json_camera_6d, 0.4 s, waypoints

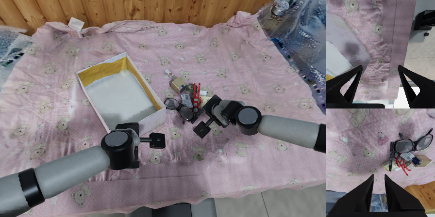R 198 22 815, 9 15 98, -71 -68 17, 26. L -107 135 695, -4 44 90, 6 90 -43, 89. Camera 856, 6 -44 -90
{"right": {"position": [0.198, 0.022, 0.815], "rotation": [-0.697, 0.716, -0.048, -0.712, -0.681, 0.171], "gripper": 0.026}, "left": {"position": [-0.107, 0.135, 0.695], "rotation": [0.997, -0.036, 0.061, 0.059, 0.898, -0.435], "gripper": 0.089}}

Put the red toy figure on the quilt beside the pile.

{"right": {"position": [0.164, -0.037, 0.861], "rotation": [-0.328, 0.943, 0.064, -0.943, -0.331, 0.040], "gripper": 0.026}, "left": {"position": [-0.105, 0.135, 0.695], "rotation": [0.997, -0.036, 0.061, 0.059, 0.898, -0.435], "gripper": 0.089}}
